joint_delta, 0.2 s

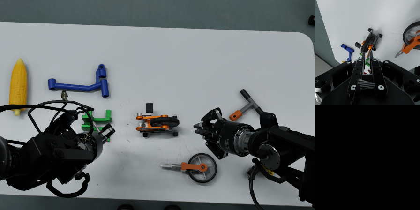R joints 90 -48 -28 106 37 -4 -12, 370 -136 161, 35 53 -77, -83 -20 -52, 12. L joints -113 12 53 -110 -39 20 5, 351 128 112, 35 -13 -93, 57 -76 32, 14. Camera 158 -27 1044, 30 0 -95, 1 -100 0

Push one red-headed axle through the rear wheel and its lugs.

R498523499468454537504499 L502463470494502524483486
